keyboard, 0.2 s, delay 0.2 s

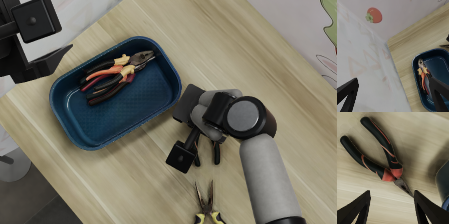R 69 955 198, 4 99 10, -87 -1 49, 55. L -158 646 275, 59 61 54, 33 43 -84, 89. Camera 1017, 0 98 21, 100 0 0

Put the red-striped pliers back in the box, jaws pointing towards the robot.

R> r1 e17
